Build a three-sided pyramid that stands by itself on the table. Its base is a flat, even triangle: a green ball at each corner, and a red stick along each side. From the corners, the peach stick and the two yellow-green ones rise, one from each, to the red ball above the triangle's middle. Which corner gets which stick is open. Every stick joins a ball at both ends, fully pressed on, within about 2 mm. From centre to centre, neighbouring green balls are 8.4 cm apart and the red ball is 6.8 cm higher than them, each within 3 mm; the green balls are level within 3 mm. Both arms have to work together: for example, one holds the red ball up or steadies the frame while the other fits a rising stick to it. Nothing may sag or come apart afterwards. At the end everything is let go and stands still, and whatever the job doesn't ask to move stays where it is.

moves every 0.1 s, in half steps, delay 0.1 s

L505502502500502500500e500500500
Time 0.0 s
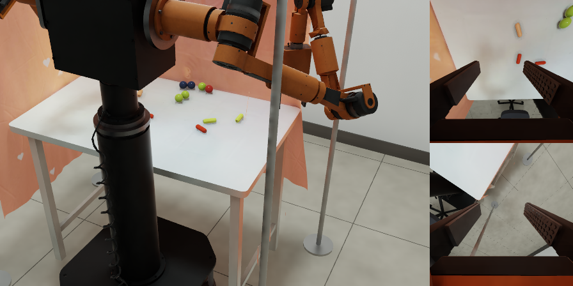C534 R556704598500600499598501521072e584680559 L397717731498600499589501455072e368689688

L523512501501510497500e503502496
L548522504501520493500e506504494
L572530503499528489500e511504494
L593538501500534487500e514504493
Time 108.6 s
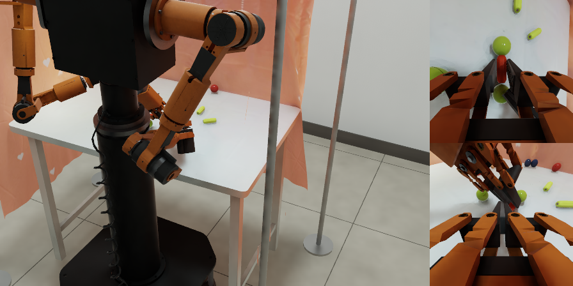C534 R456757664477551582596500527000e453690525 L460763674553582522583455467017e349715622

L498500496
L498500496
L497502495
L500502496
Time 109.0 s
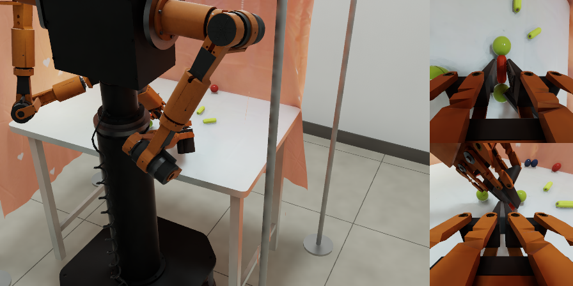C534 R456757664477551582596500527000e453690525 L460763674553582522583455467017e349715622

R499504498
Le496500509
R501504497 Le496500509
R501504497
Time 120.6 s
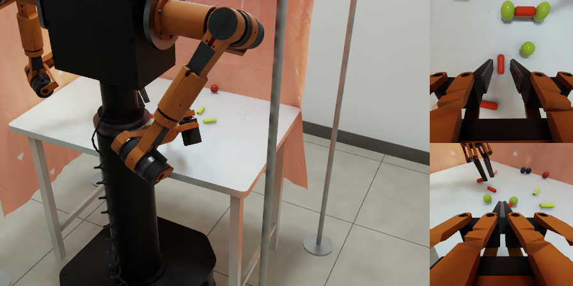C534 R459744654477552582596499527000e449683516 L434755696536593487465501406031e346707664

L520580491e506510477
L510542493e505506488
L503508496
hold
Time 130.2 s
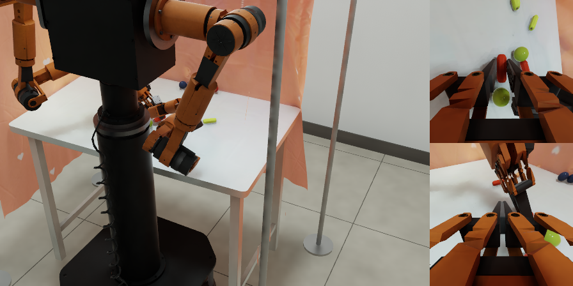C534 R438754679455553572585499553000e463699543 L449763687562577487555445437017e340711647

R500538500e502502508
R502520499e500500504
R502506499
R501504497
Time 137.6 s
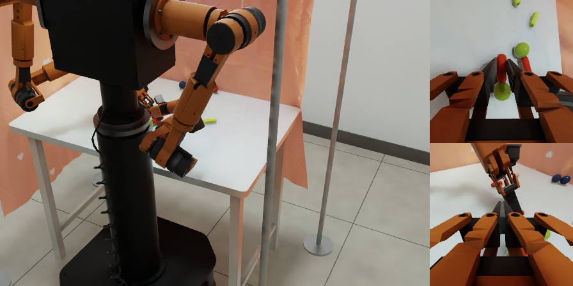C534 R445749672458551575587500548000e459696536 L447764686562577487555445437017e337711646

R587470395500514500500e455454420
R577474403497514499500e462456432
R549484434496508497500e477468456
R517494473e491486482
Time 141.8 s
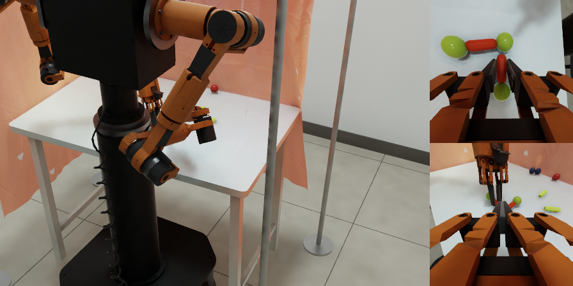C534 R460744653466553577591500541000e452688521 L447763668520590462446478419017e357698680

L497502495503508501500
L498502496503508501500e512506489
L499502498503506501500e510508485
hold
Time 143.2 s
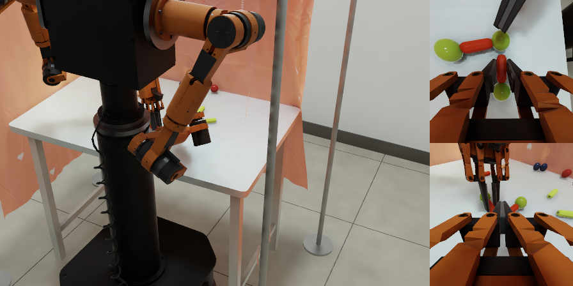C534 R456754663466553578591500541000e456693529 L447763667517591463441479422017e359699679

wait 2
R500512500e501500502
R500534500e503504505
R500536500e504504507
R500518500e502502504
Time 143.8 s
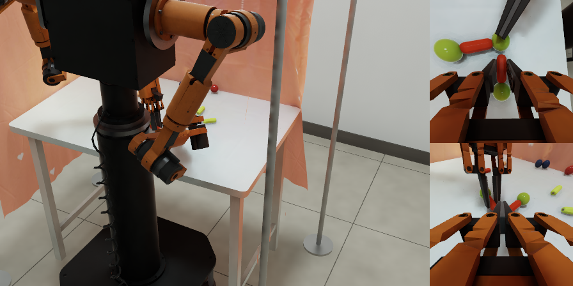C534 R456757664465552578591500541000e456693530 L447763667517591463441479422017e359699679

R502506499
R502504499
R502504499
R501504497
R501504497
R501504497
R501504497
R502504499
R502504499
R501504497
R501506497
R501504497
R501504497
R501504497 L501500502e501498502
R502504499 L504502507e504498503
R502504499 L505502509e505496504
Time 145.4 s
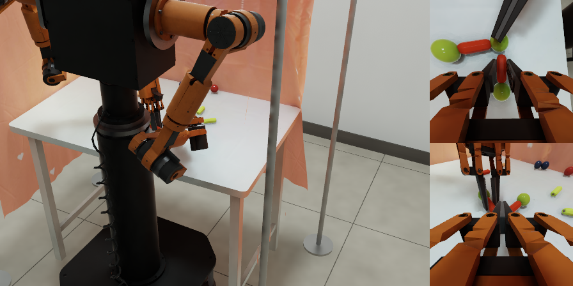C534 R456757665465551578591500541000e456693531 L447764668517591463441479422017e359699679

R501504497 L503500505e502498504
R501504497
R501504497
R501504497
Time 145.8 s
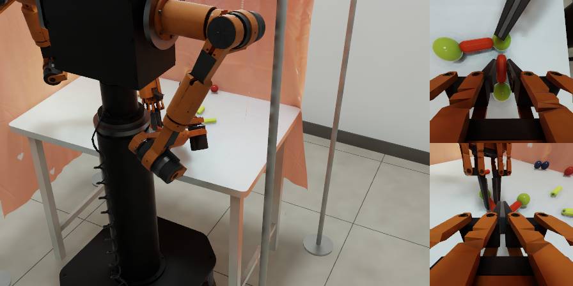C534 R456757665465551578591500541000e456693531 L447764668517591463441479422017e359699680

R502504499
R501504497
R501504497
R501504497
R501504497
R501504497
R501504497
R499504498
R502504499
R502504499
R501504497 L500498500
R501504497 L501496497
R501504497 L503496496
R501504497 L503498496
R499504498 L504500498
R502504499 L504500498
R501504497 L503500496e508508485
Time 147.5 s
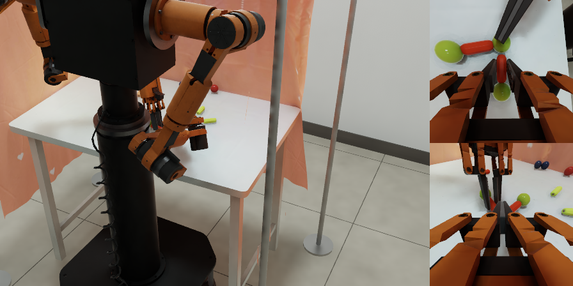C534 R456757665465551578591500541000e456693531 L448763668517591463441479422017e360699679

R501504497 L503500496e507510483
R501504497 L503500494
R501504497 L504500495
R502504499 L504500498
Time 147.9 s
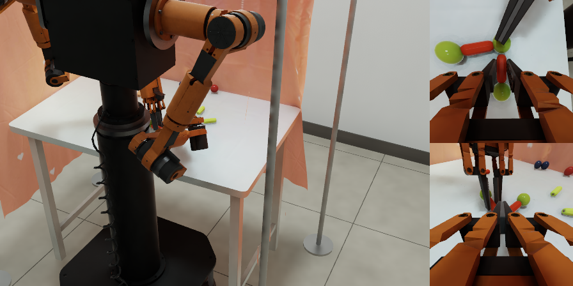C534 R456757665465551578591500541000e456693531 L448764668517592463441479422017e361700678

R501504497 L504500498
R499504498 L504500495
R501504497 L504498495
R501504497
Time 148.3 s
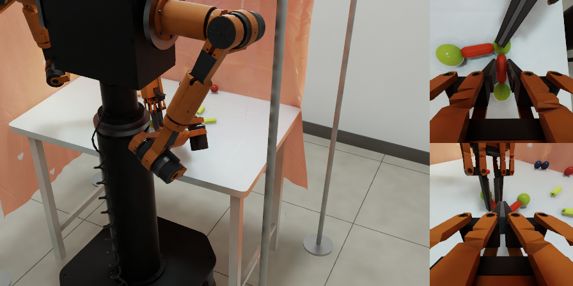C534 R456757665465551578591500541000e456693531 L449763667517591463442479422017e362700677

R502504499
R500504500
R499504498
R501504497
R501504497
R501504497
R501504497
R501504497
R501504497
R501504497
R499504498
R499504498
R501504497 L499500503
R501504497 L497502504
R501504497 L497502504
R502504499 L497500504
R499504498 L497500504
R501504497 L497502506
R501504497 L497502504
R501504497
R502504499
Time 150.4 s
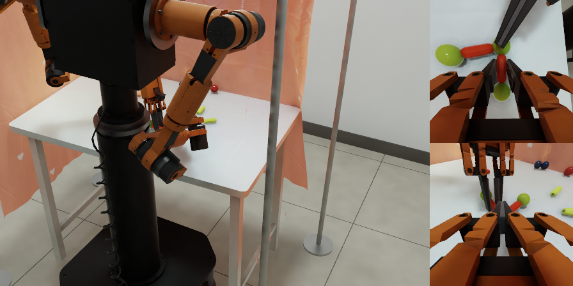C534 R456757665465551578591500541000e456693530 L449763667517591463441479422017e361700678

R499504498
R501504497
R501504497
R501504497
R501504497
R501504497
R501504497
R501504497
R501504497
R501504497
R500504500
R502492499e498498496
R501470497e497496490
R499466498e496496488
R500482500e497498495
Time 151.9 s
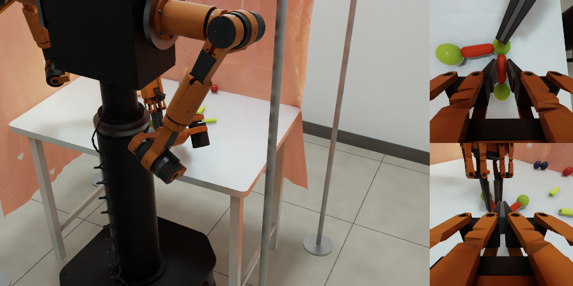C534 R456753664466552578591500540000e456693530 L449763667517591462441479422017e361700678

hold
hold
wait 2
R505488488e494494489
R516462462e484482470
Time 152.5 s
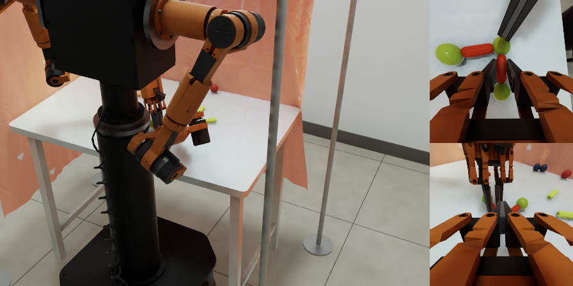C534 R456752663466552578591499541000e455692528 L449763667517591462441479422017e361700678

R524446442e478472458
R519456449e481476465
R507480476e492488481
R500496496
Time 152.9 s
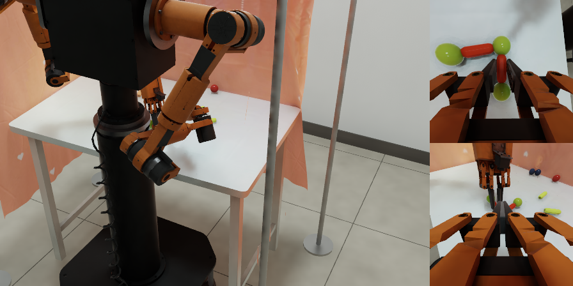C534 R460744654466553578591499541000e452688523 L449763667517591462441479422017e361700678

hold
hold
hold
L500500500500500500514
L500500500500500500511
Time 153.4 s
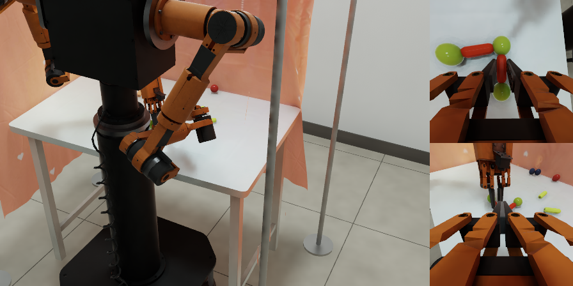C534 R460744654466553578591500541000e452688522 L449763667517591462441479422019e361700678

L500500500500500500509
hold
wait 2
L499488503
L497476506
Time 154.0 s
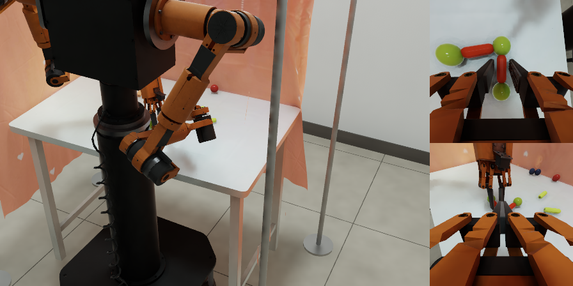C534 R460744654466553578591500541000e452688522 L448763667517591463441479422027e361699678

L497474506
L497476506
L497474506
L498474508
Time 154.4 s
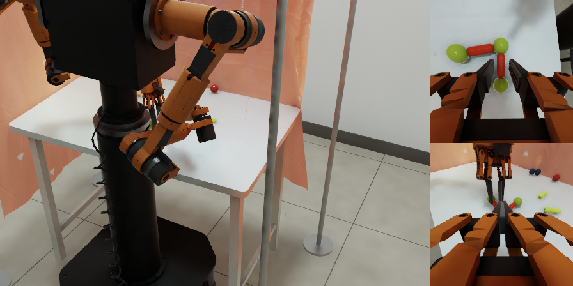C534 R460744654466553578591500541000e452688522 L448757669517591463441479422027e361698680

L498474505500500500505
L501472502500500500505
L502472499
L502472499
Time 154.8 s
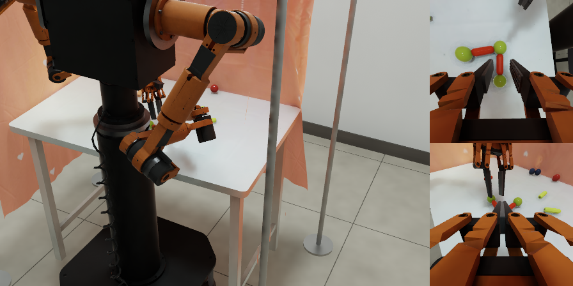C534 R460744654466553578591500541000e452688522 L447752670517591463441479422030e362697681

L502482499
L502492499
hold
hold
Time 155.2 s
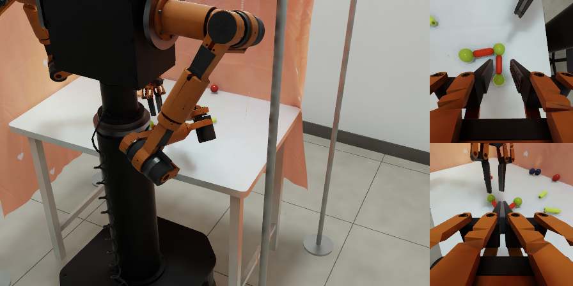C534 R460744654466553578591500541000e452688522 L448749670517591463441479422030e363696682

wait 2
L498502501e498500501
L497502506502504499500e498500501
L493504513504510498500e499498503
L491508516504514498500e501496506
L489508522504518498500e502494508
L485510528506520499500e502494508
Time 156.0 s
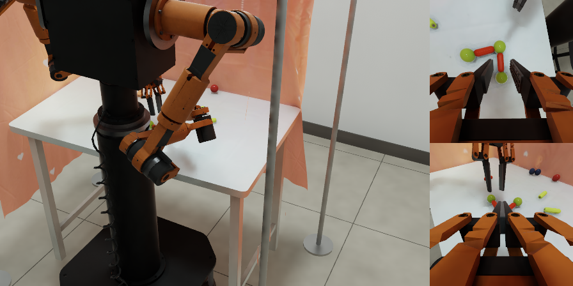C534 R460744654466553578591500541000e452688522 L446750673515592463433482428030e363696683

L481510533508524498500e502492508
L478510536508528498500e501492511
L478510539508528498500e502490512
L477510542505532497500e502490512
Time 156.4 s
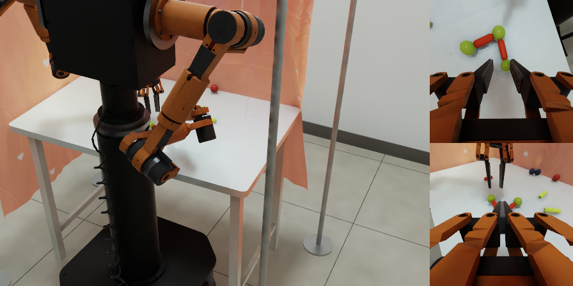C534 R460744654466553578591500541000e452688522 L442752680509594466419487443030e363694685

L473510544505534497500e503488514
L470510545506534499500e501488515
L468508546506536499500e503488514
L467506545504538498500e503488514
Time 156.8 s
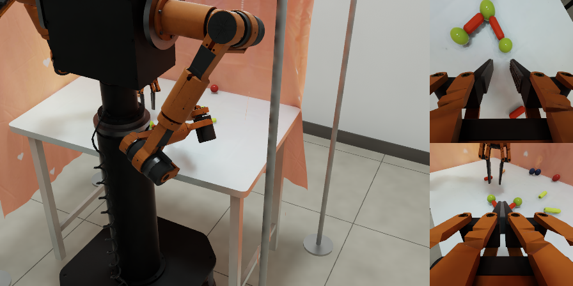C534 R460744654466553578591500541000e452688522 L436755689502595468406491467030e364691688

L466506543502538499500e503486514
L466504543502538499500e504486516
L466502543499538498500e503486514
L465500541497538499500e503486514
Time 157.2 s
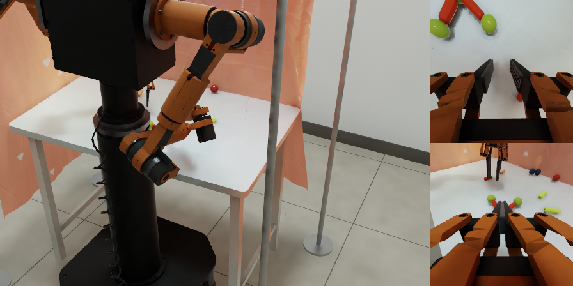C534 R460744654466553578591500541000e452688522 L428756698494595469400493496030e364689691

L466500538497538499500e503486514
L465498537496536497500e500488513
L466496534496532497500e499488512
L468496530496530497500e499488512
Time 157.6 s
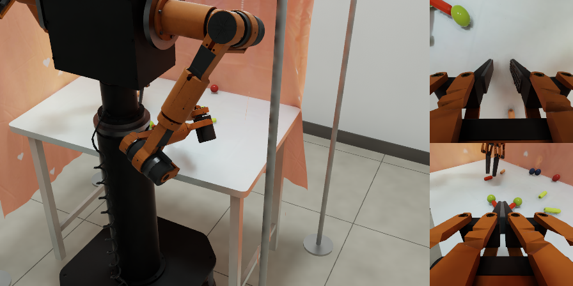C534 R460744654466553578591500541000e452688522 L421755705488594469403495524030e365686694

L471496527495530498500e502488512
L473496526495528498500e504488512
L475496522495524498500e503490510
L478496518495520498500e502492508
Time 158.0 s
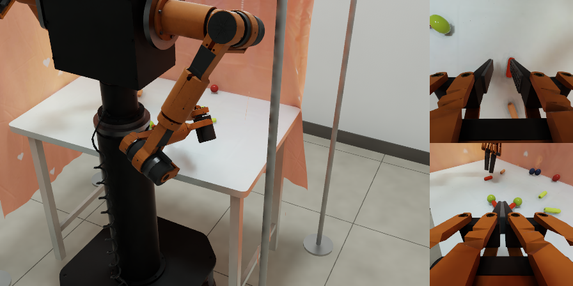C534 R460744654466553578591500541000e452688522 L415755711483593469410498544030e365684696

L482496517496518500500e503492505
L486496512497514499500e503494505
L491496509497510499500e500496504
L494498506e501498502
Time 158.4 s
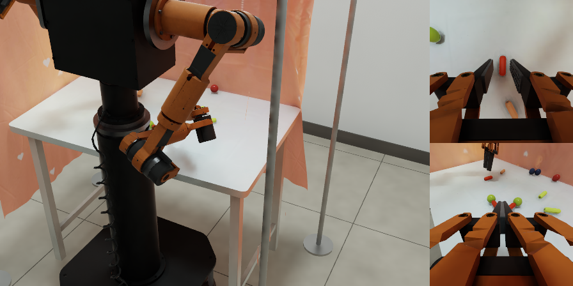C534 R460744654466553578591500541000e452688522 L412754713480593468416500554030e365683697

Le500500500
hold
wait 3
L500524496e499508494
L497570486e497520481
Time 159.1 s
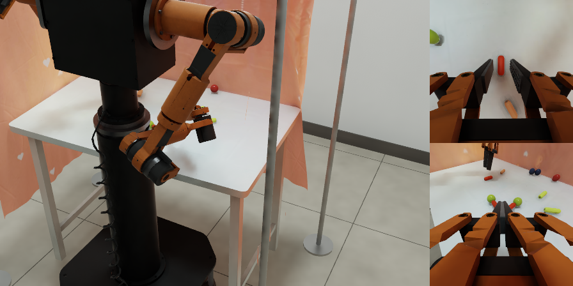C534 R460744654466553578591500541000e452688522 L411755714480593468416500554030e365683697

L496578484500502500500e498522479
L497540490e499512489
L499510498
hold
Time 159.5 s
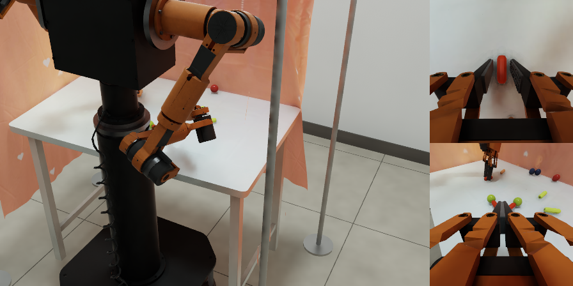C534 R460744654466553578591500541000e452688522 L410765711479592468416500555030e365685694

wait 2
L500500500500500500495
L500500500500500500495
L500500500500500500495
L500500500500500500492
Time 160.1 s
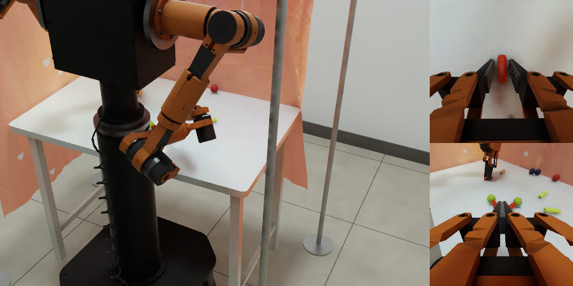C534 R460744654466553578591500541000e452688522 L410765711479592468416500555025e365685694

L500500500500500500492
L500500500500500500492
L499500498500500500492
L500498500500500500495
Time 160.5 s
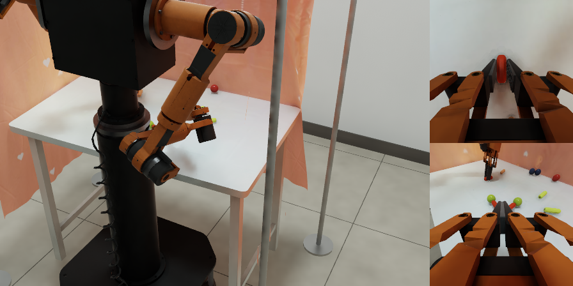C534 R460744654466553578591500541000e452688522 L410765711479592468416500555017e365685694

L500500500500500500495
L502488504500500500506
L501476506
L502472508
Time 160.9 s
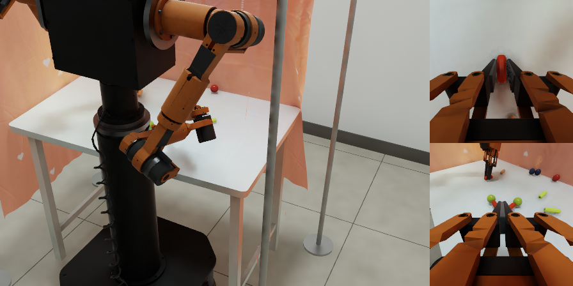C534 R460744654466553578591500541000e452688522 L411763712479593469417500555017e365685695

L503476505
L503476505
L503474505
L503472505
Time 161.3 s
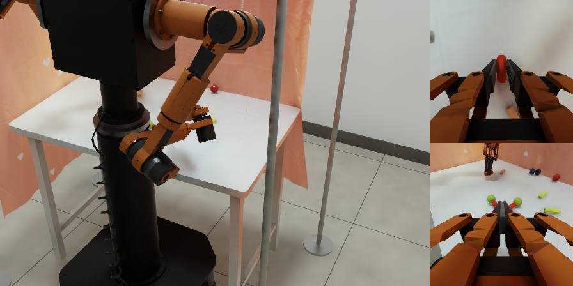C534 R460744654466553578591500541000e452688522 L411758713479593469417500555017e366683697

L503474505
L502474504e494486514
L500474500e491486514
L498472501
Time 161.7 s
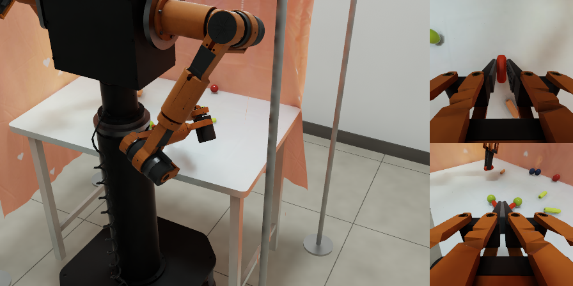C534 R460744654466553578591500541000e452688522 L412752714479593468416500555017e365681698

L500472500
L500472500
L500470500
L501474502
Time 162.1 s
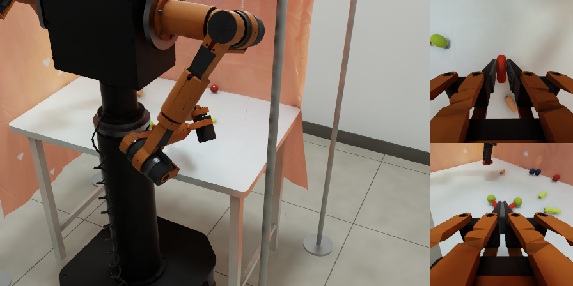C534 R460744654466553578591500541000e452688522 L412746714479593469417500555017e365679700

L500476500
L498474501
L500472500
L500472500
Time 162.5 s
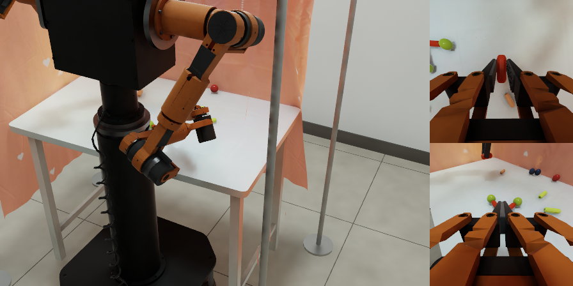C534 R460744654466553578591500541000e452688522 L412741714479593469417500555017e365678701

L500472500
L500470500
L500474500
L501476502
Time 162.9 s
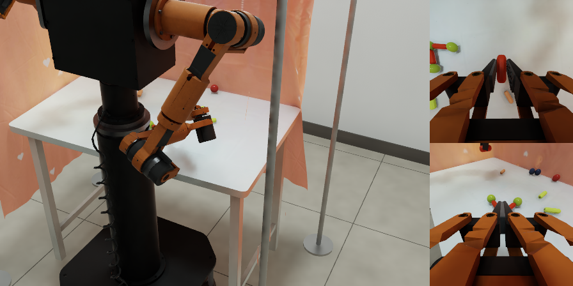C534 R460744654466553578591500541000e452688522 L412735714479593469417500555017e366676702

L500474500
L500472500
L500472500
L502470499
